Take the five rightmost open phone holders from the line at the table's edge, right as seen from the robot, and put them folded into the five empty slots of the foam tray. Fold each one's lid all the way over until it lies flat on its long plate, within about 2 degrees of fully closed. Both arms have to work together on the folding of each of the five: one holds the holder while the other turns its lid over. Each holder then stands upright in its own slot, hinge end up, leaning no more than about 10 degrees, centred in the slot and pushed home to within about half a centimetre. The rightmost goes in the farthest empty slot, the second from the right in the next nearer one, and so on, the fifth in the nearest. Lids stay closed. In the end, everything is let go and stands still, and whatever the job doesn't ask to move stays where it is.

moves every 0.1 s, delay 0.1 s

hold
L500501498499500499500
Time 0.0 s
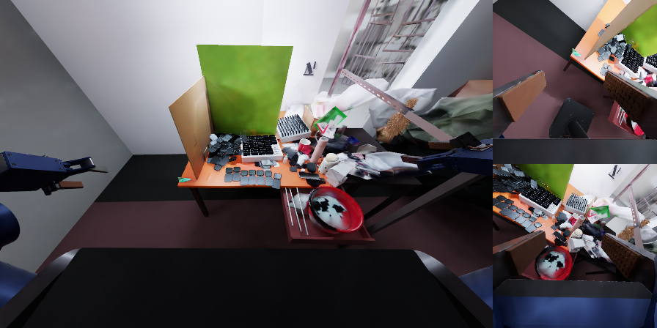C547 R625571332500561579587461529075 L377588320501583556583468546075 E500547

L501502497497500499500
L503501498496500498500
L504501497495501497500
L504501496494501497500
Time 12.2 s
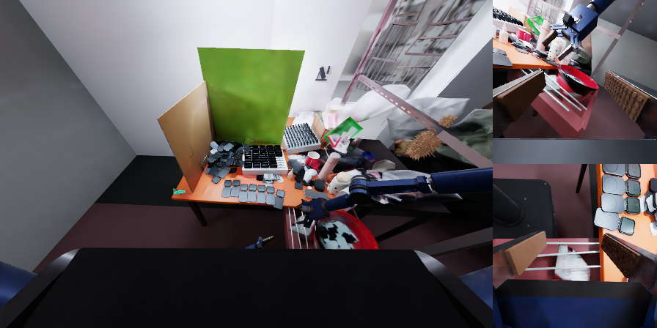C547 R565687327459590517515488598075 L537681292593500538533452419075 E500547

B518493505
B518493505
B518493505
B519493505
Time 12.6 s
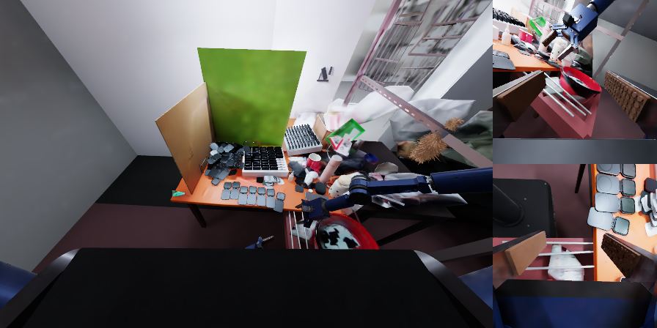C548 R566689326460590518516488598075 L538683292593500537532452419075 E500547

B519493505
B519493505
B518493505
B518494505
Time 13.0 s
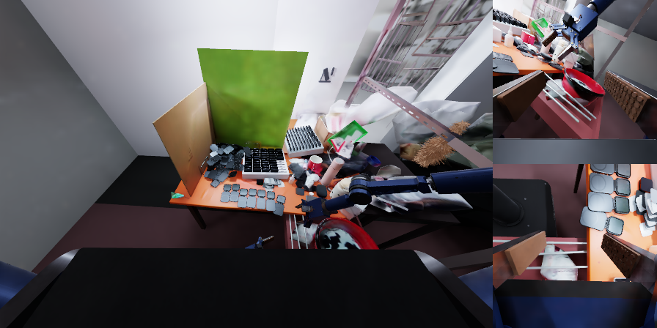C547 R567689329460590518516488598075 L539683294593500537532452419075 E500547

B518494505
B518494505
B518493505
B518493505
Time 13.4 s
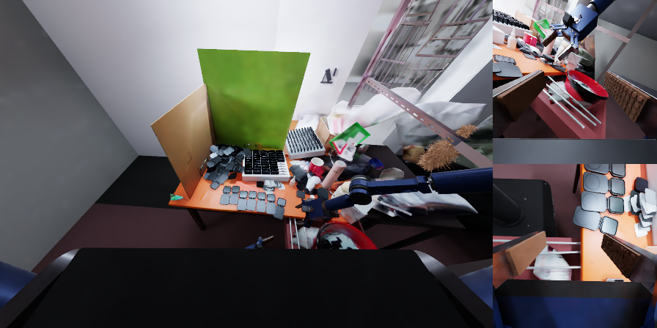C547 R567685329459590517514488598075 L540679294592500538534452419075 E500547

B518493505
B518493505
B518493505
B518493505
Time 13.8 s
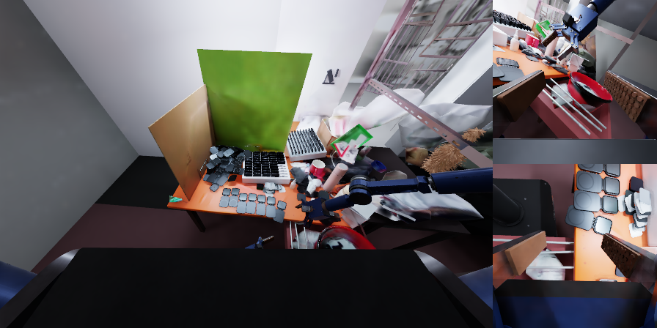C547 R566685329460590518517488598075 L538679295593500536532452418075 E500547

B518493505
B518493505
B518493505
B518493505
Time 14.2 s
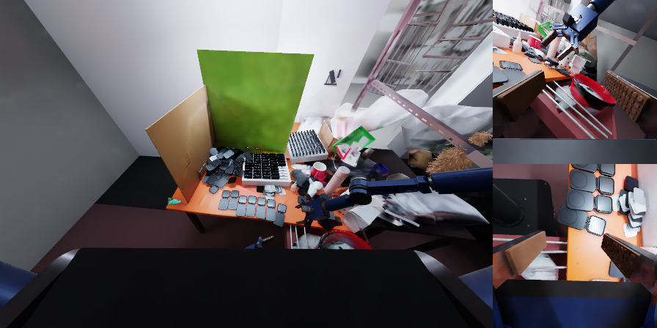C547 R571690326460590518516488598075 L543684291593500537532452419075 E500547

B518493505
B518493505
B518493505
B518493505
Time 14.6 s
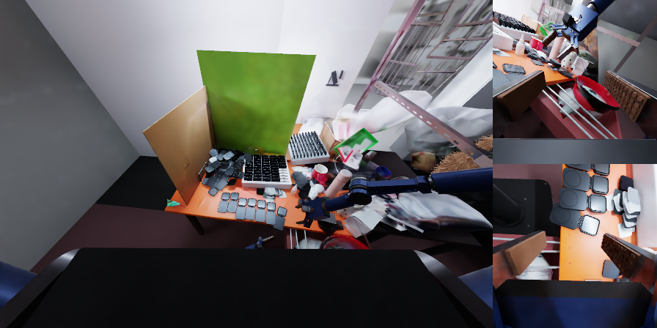C547 R566688327460590518516488598075 L538682293593500537532452419075 E500547

B518494505
B518494505
B518493505
B518493505
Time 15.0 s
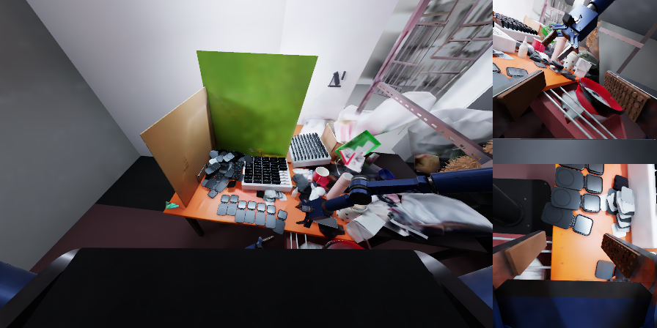C548 R567690326460590517516488598075 L539685292593500537533452419075 E500547

B518493505
B518493505
B518493505
B518493505
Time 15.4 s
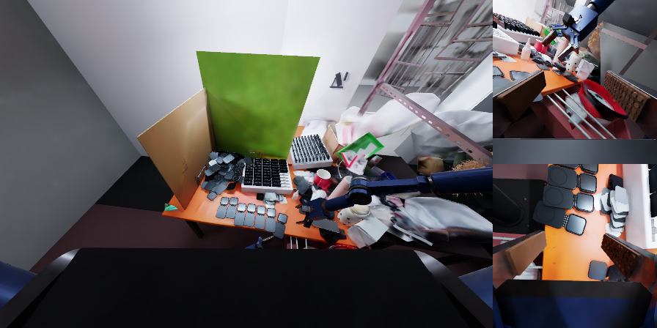C547 R561688325459590517515488598075 L534683290593500537533452419075 E500547

B518493505
B518493505
B514495504
B509496502
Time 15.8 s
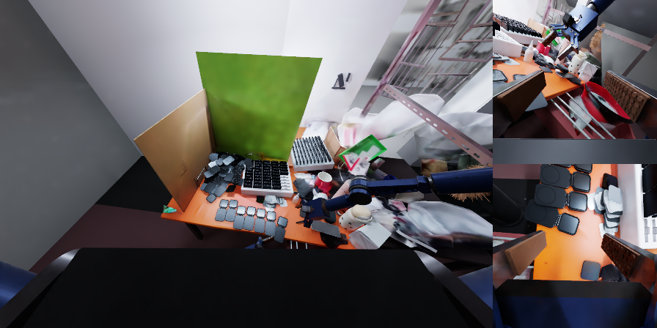C547 R571685333459590517515488598075 L544679298593500537533452419075 E500547

hold
hold
hold
hold
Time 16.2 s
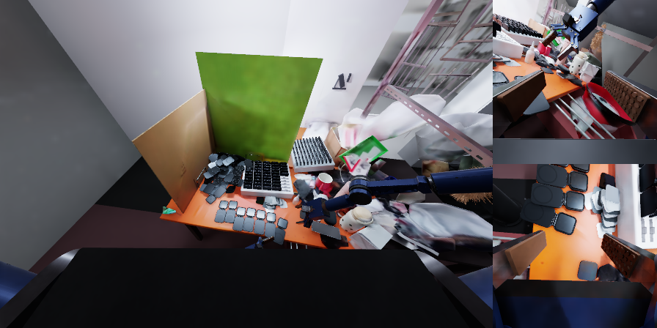C547 R567687326460590518516488598075 L539681292593500537532452419075 E500547

hold
R500500500500500499460 L500506500498501499460
R499500500500500499460 L500512500495501498460
R499501500500500500460 L500515499494501498466
R500501500499500500460 L501513499495501498485
